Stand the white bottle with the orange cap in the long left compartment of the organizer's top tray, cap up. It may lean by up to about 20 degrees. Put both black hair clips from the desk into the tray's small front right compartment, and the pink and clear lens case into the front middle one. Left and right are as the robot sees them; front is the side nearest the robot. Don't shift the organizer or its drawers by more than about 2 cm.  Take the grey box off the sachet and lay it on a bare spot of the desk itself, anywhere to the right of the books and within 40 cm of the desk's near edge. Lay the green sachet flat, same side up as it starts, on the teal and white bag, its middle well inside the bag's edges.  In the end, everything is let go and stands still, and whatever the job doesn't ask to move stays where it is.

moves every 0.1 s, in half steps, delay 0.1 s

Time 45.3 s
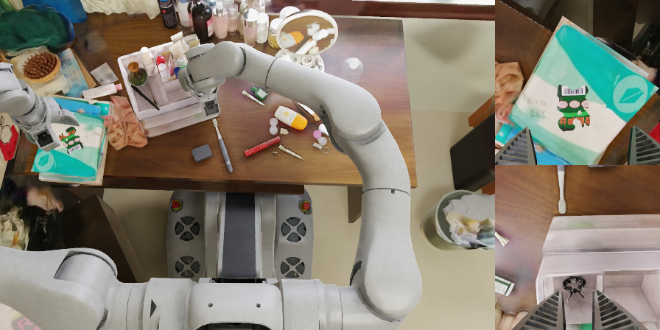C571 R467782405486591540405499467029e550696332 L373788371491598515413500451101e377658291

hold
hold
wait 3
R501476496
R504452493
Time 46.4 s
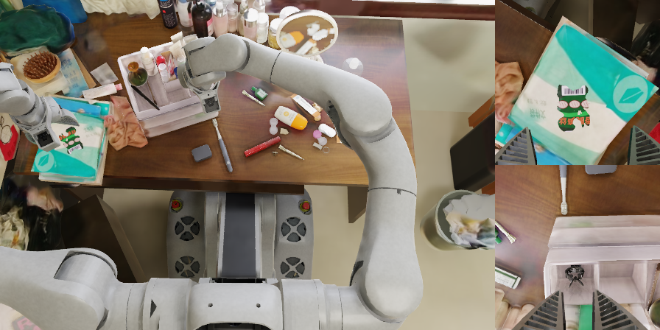C571 R469771402486591539406500467029e554691332 L373788371491598515413500451101e377658291

R582476468495496496500e583458495
R606516464493494496500e598472487
R620536466492492493500
R620542468490490493500
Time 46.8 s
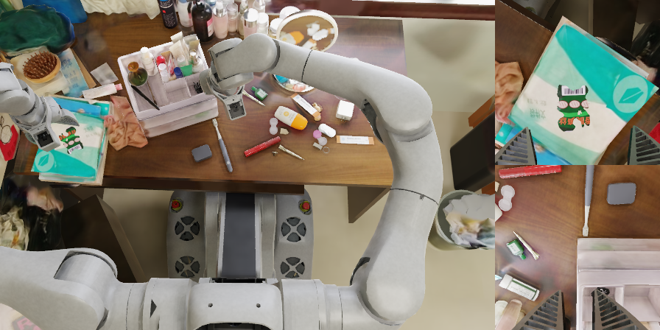C571 R485770394487593535407501464029e569686331 L373788371491598515413500451101e377658291

R621550473488490492500
R620554475486490492500
R623558480485490494500
R623560484485490494500
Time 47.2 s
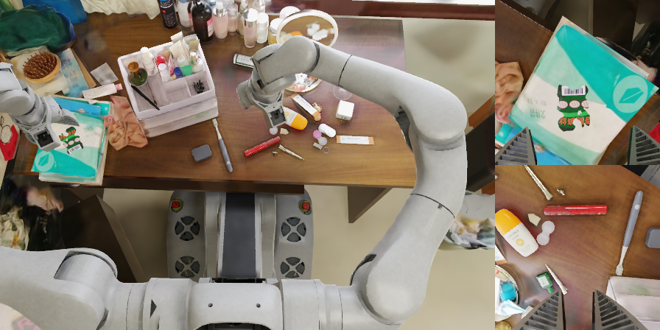C571 R508780389490596527410502456029e583688326 L373788371491598515413500451101e377658291

R625562485483490493500
R622562484483490493500
R622562484485492494500e527534479
R620560483487492494500
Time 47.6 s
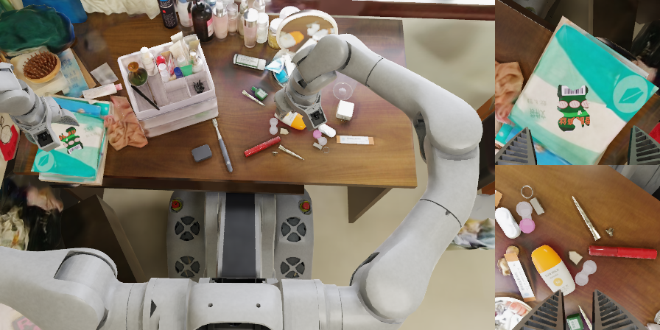C571 R532792388493598517414502449029e590692322 L373788371491598515413500451101e377658291

R610558480487494496500
R599552481488494497500
R570536487492496498500
R550524487494500500500e514484494
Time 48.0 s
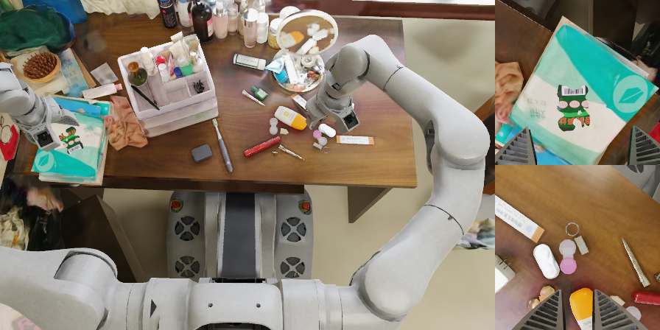C571 R553803386495599510417501444029e595697318 L373788371491598515413500451101e377658291

R528512491e509480496
R507484519
R498486514
R500492508
